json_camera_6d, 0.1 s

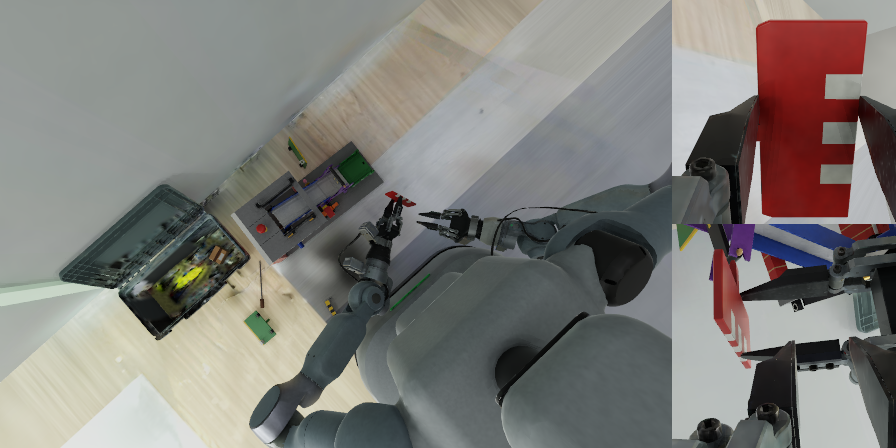R 241 -15 1001, -92 -18 34, -30 90 -31, 24. L 174 -67 1029, 32 -91 28, 42 -13 -90, 39. Camera 1283, 0 -6 -100
{"right": {"position": [0.241, -0.015, 1.001], "rotation": [0.254, 0.388, 0.886, -0.297, 0.903, -0.310], "gripper": 0.024}, "left": {"position": [0.174, -0.067, 1.029], "rotation": [-0.852, -0.401, -0.337, 0.417, -0.132, -0.899], "gripper": 0.039}}

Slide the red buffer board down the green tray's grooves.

{"right": {"position": [0.265, -0.050, 1.012], "rotation": [0.242, 0.364, 0.899, -0.322, 0.905, -0.280], "gripper": 0.025}, "left": {"position": [0.174, -0.067, 1.029], "rotation": [-0.853, -0.400, -0.336, 0.417, -0.132, -0.899], "gripper": 0.000}}
